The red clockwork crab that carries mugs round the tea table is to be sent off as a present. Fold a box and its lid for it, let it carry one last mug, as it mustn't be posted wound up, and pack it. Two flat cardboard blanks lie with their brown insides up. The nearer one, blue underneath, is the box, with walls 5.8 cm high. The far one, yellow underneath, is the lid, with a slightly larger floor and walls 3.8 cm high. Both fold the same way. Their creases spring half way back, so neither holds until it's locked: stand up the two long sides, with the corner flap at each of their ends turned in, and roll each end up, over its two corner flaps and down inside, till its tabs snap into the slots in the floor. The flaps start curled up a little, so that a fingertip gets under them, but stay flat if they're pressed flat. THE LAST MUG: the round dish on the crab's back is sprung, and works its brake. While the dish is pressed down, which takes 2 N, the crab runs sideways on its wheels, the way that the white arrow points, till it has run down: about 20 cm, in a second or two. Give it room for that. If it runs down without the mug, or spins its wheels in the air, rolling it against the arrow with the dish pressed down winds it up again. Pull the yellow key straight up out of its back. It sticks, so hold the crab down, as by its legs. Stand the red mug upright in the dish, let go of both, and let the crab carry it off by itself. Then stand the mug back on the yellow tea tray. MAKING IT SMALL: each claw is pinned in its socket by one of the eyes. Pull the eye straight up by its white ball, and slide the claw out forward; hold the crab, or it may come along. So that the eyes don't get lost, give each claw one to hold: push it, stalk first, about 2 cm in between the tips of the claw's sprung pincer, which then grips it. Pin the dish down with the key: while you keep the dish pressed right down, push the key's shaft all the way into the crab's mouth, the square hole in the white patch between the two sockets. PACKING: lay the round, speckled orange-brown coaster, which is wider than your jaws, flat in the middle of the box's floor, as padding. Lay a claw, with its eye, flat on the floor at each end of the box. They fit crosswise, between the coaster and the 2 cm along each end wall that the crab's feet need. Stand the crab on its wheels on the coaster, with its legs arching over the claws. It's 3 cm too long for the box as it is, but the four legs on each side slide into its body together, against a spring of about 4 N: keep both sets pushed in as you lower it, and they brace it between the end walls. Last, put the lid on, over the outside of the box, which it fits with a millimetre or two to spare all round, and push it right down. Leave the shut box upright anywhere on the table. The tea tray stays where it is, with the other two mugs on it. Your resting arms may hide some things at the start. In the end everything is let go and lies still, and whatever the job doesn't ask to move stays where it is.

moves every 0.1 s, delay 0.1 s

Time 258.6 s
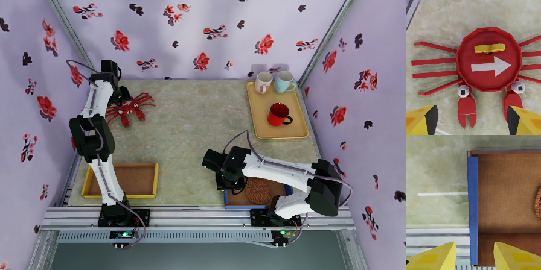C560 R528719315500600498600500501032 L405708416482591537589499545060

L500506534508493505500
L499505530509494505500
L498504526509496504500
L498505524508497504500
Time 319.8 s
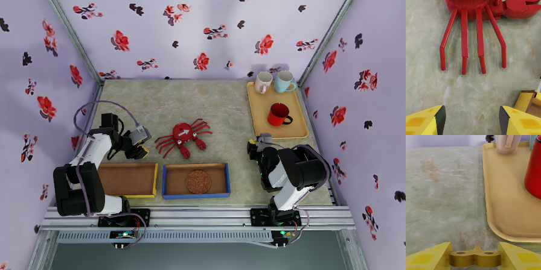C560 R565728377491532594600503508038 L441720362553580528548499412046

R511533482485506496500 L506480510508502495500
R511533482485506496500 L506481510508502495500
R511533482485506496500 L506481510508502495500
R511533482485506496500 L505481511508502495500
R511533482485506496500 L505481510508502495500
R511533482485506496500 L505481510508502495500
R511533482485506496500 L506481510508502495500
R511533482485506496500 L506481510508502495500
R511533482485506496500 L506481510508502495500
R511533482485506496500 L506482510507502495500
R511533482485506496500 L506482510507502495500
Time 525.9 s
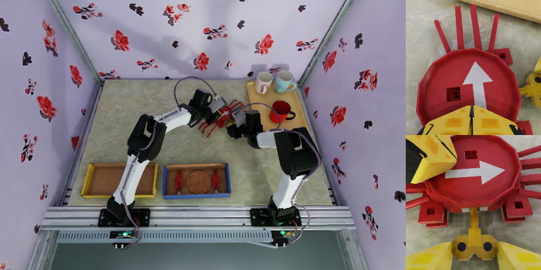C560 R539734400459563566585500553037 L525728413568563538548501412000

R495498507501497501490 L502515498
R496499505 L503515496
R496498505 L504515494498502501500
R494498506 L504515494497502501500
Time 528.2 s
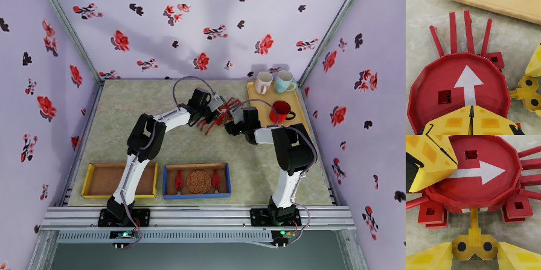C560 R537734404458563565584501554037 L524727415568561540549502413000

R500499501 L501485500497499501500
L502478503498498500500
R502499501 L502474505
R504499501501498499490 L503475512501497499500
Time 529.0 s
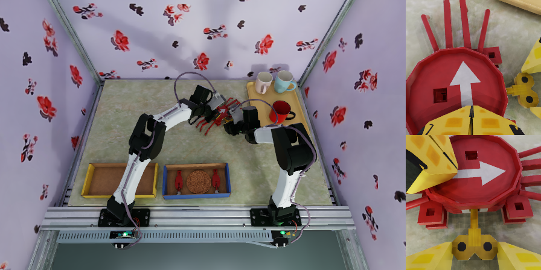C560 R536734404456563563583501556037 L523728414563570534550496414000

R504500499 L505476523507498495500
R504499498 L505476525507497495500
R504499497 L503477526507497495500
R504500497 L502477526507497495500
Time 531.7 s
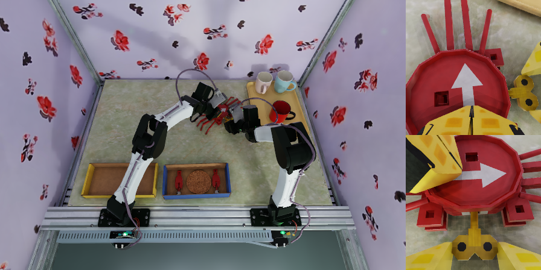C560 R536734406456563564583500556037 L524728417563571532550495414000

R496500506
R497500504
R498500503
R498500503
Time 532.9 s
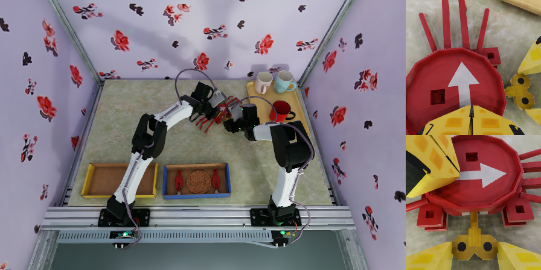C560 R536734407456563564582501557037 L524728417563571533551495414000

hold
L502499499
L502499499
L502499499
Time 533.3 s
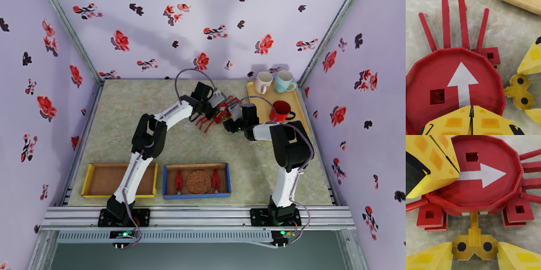C560 R535734408456563564582500557037 L523728417563571533551495414000

L502499500
L501487500
R501500500500499500490 L500476501
L499474501
R502500500 L499473510503499498500
R505500501500499500490 L499471519507498496500
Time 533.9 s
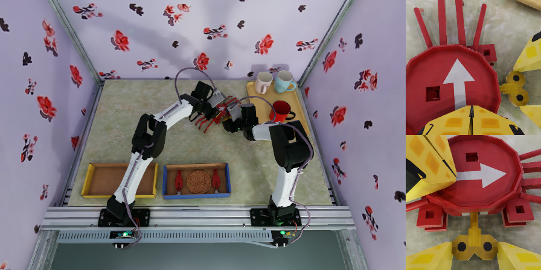C560 R534734408456563563582500557037 L522728416561573530551493414000

R506500501 L501471521508498496500
R505500500 L502472524510497495500
R504500499 L501473528511497494500
R504500499500498500490 L500473530511496494500
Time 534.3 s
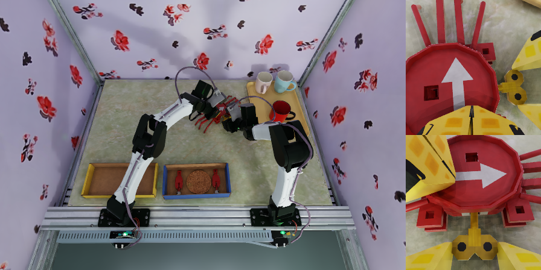C560 R534734408455563563582500557037 L522728416560575529551492414000

R504500499 L499473532512496494500
R504500499 L499476531512496495500
R503500498 L497479529512496495500
R502500497500497500490 L497482529512496495500
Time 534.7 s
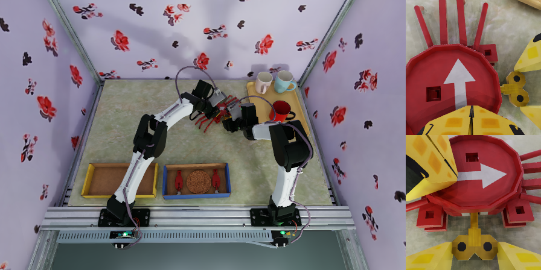C560 R535734408456563564582500557037 L523728417560574530551493414000

R502500497500497500490 L496484529511496495500
R502500497500497500490 L496484529511496495500
R502500497500497500490 L496484527511496495500
R502500497500497500490 L496484526510496495500
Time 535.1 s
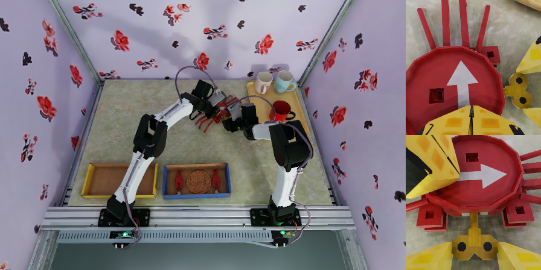C560 R535734409456563564582500557037 L523728418561573531551493414000

R502500497 L496484525510496496500
R502500497 L496484525510496496500
R501500497 L496484525510496496500
R501500497 L496484525510496496500
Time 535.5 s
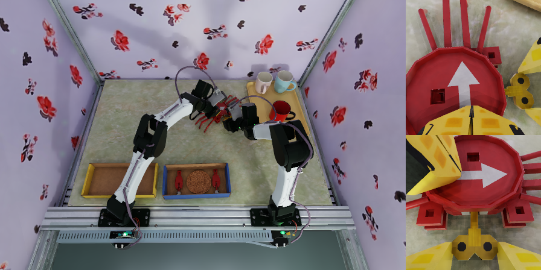C560 R535734408455563563581500558037 L523728418561573531551493414000

R501500497 L497484525510496496500
R501500497 L497484525510496496500
R501500497 L496484524510496496500
R500500497 L497484524510496496500
R500500497 L497484524510496496500
R500500497 L497484524510496496500
R501500497 L497484524510496496500
R500500497 L497484524510496496500
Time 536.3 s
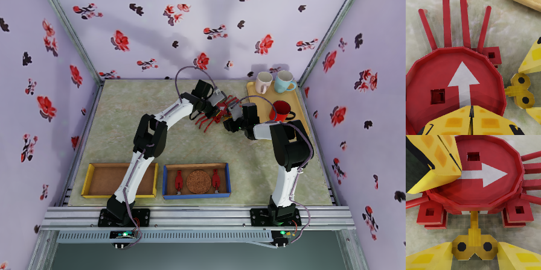C560 R535734408454563563581500559037 L523728418561573531551493414000

R500500497 L497484523509497496500
R501500498 L498484519508497496500
R501500497 L500484515507498497500
R500500497 L502484511506499497500
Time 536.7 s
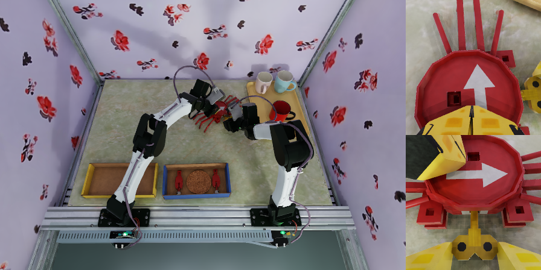C560 R535734408454563563581500559037 L521728422561571535553495415000

R500500498 L504484509506499497500
R500500497 L504484509506499497500
R500500498 L504484509506499497500
R500500498 L504484509506500497500
R500500497 L504484509506500497500
R501500498 L504485508505500497500
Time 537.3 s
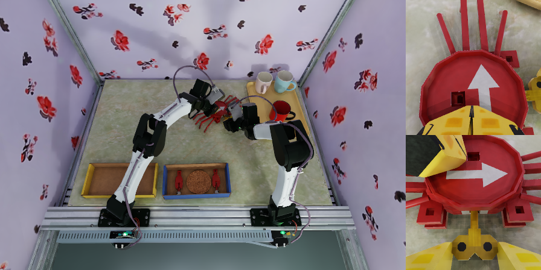C560 R535734408454563563581500559037 L521728422561571536554496416000

R501500498 L504485507505500497500
R500500498 L504484507505500497500
R500500498 L504485507505500497500
R500500497 L504485507505500497500
R501500498 L504495507505500497500
R501500498 L504504507505500497500
R500500497 L504510507505500497500
R500500498 L503513504503500498500
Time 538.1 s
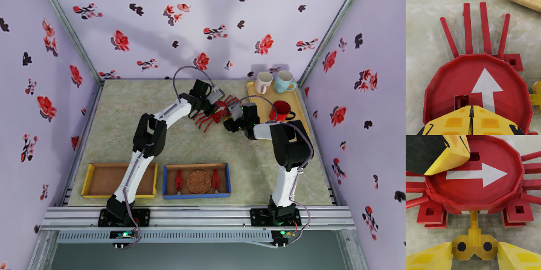C560 R535734408454563563581500559037 L521728424562569538554498416000

R500500498 L502513500
R500500497 L501513498
R500500498 L500513497
R500500498 L500513496497500501500
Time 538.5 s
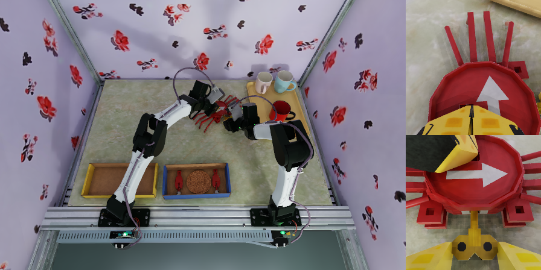C560 R535734408454563563581500559037 L522728425563566541554500416000

R500500497 L500513496497501501500
R500500497 L500513496497501501500
R500500498 L499513496497501501500
R500500498 L500513496497501501500
R500500498 L500513495497501501500
R500500497 L500514495497501501500
R498500501 L500513495497501501500
R496500504 L499513495497501501500
R494500506 L500513495497501501500
R492500509 L499513495497501501500
R493500510 L499514495497501502500
R492501511 L500514495497501502500
R492501511 L500514494496501502500
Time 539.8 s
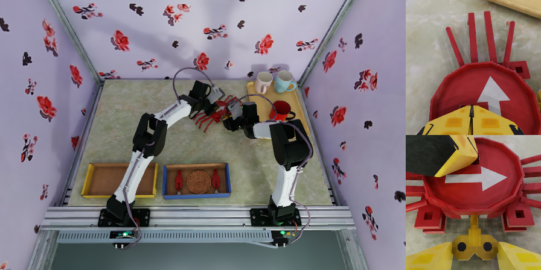C560 R535734410453563563580500559037 L522728426563565541554500416000

R492501511 L500514494496501502500
R493501508 L500514494496501502500
R495501506 L500514493496501502500
R496501505 L500514493496501502500
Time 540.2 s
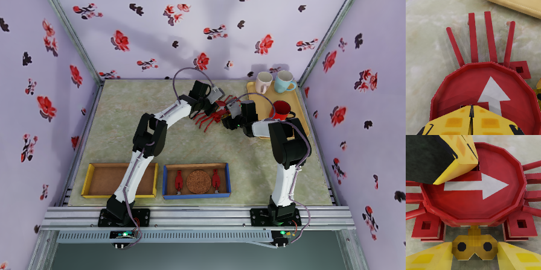C560 R533734411453563562580501560037 L522728426564565541554500416000

R496501505 L500514493496501502500
R496501505 L500514493496501502500
R496501504 L500514493496501502500
R498501502 L500513493496501502500
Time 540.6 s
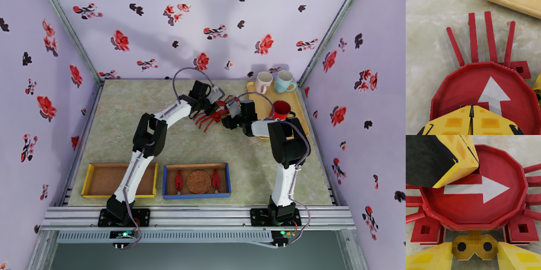C560 R533734412453563562580500560037 L522728426564565542554500416000

L500513493496501502500
L500513494496501502500
L500512494497501502500
L500512494497501502500
L500512494497501502500
L500512494497501502500
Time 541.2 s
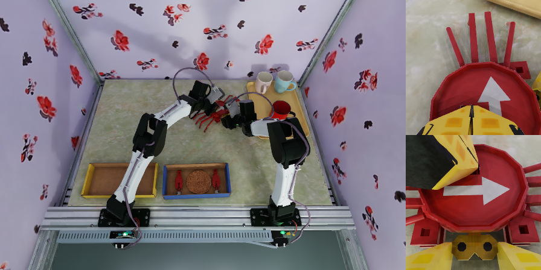C560 R533734412454563563581500559037 L522728426564565542554500416000

L500512494497501502500
L500512494497501502500
L500512494496501502500
L500512494496501502500
L500512493496501502500
L500512493496501502500
R500500501 L500512493496501502500
R501500501 L500512493496501502500
R501500501500500500514 L500512493496501502500
R501500500500500500508 L500512493496501502500
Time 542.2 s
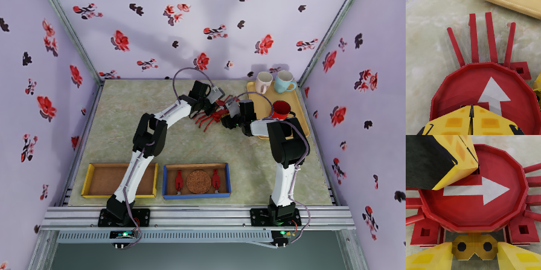C560 R532734413454563563581500559038 L522728426564565542554501416000

L500512493496501502500
R503503497 L500512493496501502500
R504506496 L500512493496501502500
R504505496 L500511493496501502500
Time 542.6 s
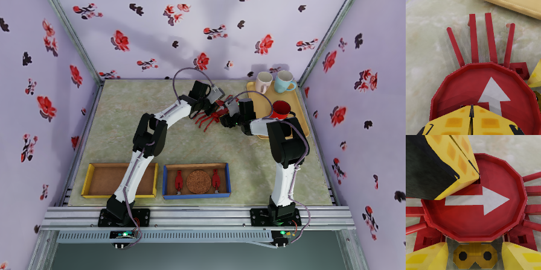C560 R532733414454562564581500559045 L522728426564564542554501416000

R505505496 L499511493496501502500
R504506496 L499512493496500502500
R505506496 L499512493496500502500
R511504487 L499497494497500502500
R517502479 L499482495497500502500
R521502473 L499472496497500502500
R524481469 L499453498
R525455472 L501434502501501499500
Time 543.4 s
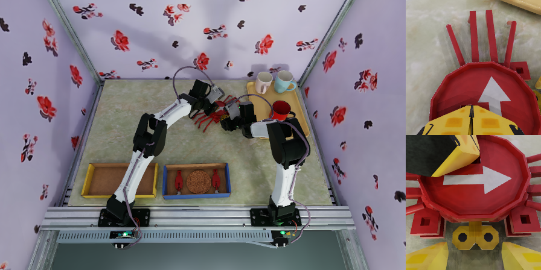C560 R533735410455564562581501559045 L521728425561569539555499417000

R524442475501496499500 L497429499502500500509
R522448471498492497500 L491426495503500500509
R517474470493491496500 L491432495505500500508
R515494471490486494500 L485440490505499502514
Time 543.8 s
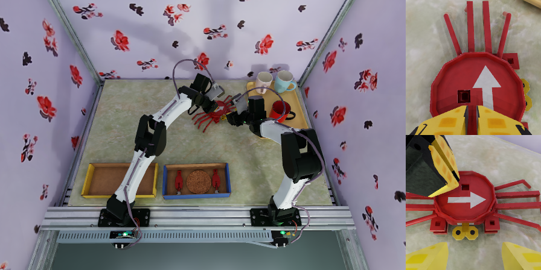C560 R538716407454559566581497559045 L518725422555577531556494417008

R514503471490482492500 L480440487506499503514
R513503473491483493500 L482437490508499501507
R512503474492481493500 L478437486507499503514
R510505473492479492500 L476440486507499504514
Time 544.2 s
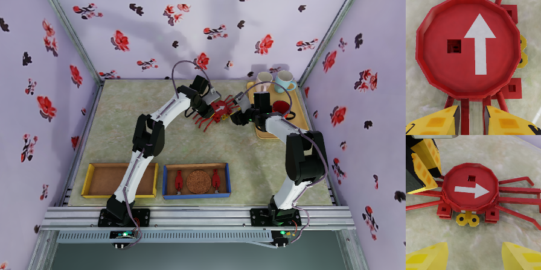C560 R542714405451565558574495568045 L511728414545586523558491419024

R509506474492481494500 L481437491509500502508
R510510473491480493500 L480435491509500502514
R510516471489479493500 L480435491509500502514
R510518472489482494500 L482437492509500502507
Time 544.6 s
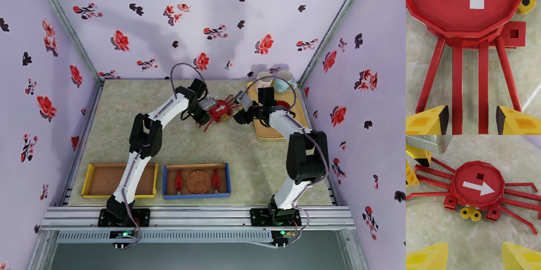C560 R543712403448569551562489578045 L503731406533593515560491421044

R511518470488480494500 L491437500512500498500
R512517468488478493500 L499437509514501494500
R513515468488475492500 L504437513516501492500
R513514465487474492500 L507435515516501491500
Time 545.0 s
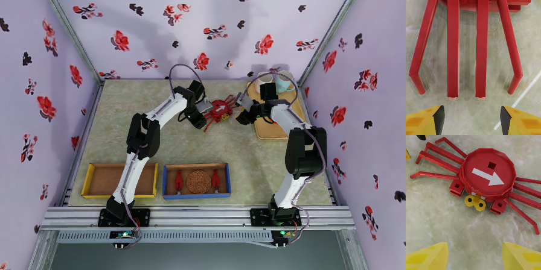C560 R546713402447575540547487587045 L498731402526596511561492421048

R513514462486473492500 L507435515517501491500
R513515460485473492500 L508434516517501490500
R514514459485473492500 L508434516517501490500
R515514458484473492500 L509434517517501490500
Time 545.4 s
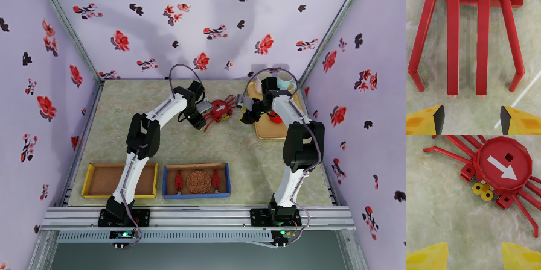C560 R549714401449583524521484597045 L497731402525596511562493422048

R513512460485481495500 L509434517517501490500
R514512461485483494500 L509434517517501490500
R515511461485483494500 L509434517517501490500
R515510465486484494500 L509433517517501490500
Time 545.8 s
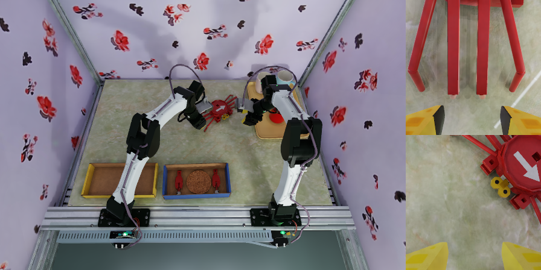C560 R551715398452587513502487599045 L497731402525596511562493422048

R516510464485484493500 L509436515516501490500
R517510462484483493500 L508443514514501491500
R516509463484484493500 L508452513513501492500
R513508464485488495500 L507457513512501493500
